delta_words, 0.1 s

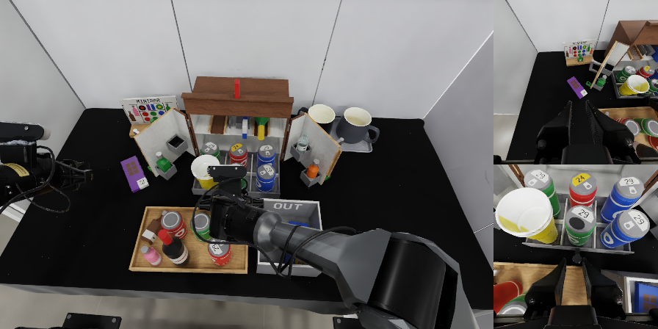R -35 570 291, -2 82 57, 100 0 3, 27. L -340 416 281, 3 73 68, 100 0 -5, 23. Camera 638, 0 82 57, 100 0 0

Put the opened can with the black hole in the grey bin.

R right 1 up 2 cw 1 open 1 L right 0 open 1
